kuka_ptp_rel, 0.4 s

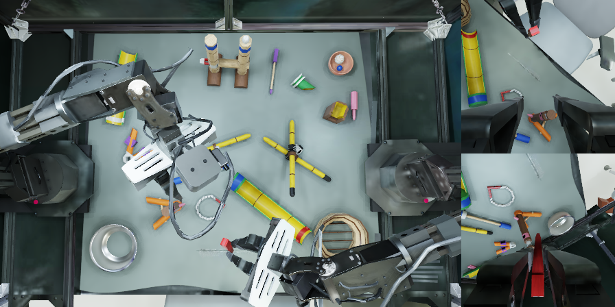R joints 23 -1 8 -20 49 -113, -141 -8 239, -1 61 -79, -83 43 34, 10. L joints 19 5 -11 -45 97 59, -18 74 309, -67 -17 -72, -56 76 34, 29. Camera 3 -2 854, 7 0 -100, 0 -100 0

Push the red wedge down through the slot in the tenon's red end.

R: PTP_REL {A1 0.12, A2 0.04, A3 -0.31, A4 0.15, A5 0.17, A6 -0.75}
R: GRIP(0.0)
L: PTP_REL {A1 -1.75, A2 3.30, A3 -3.19, A4 -2.26, A5 0.67, A6 13.84}
L: GRIP(28.3)
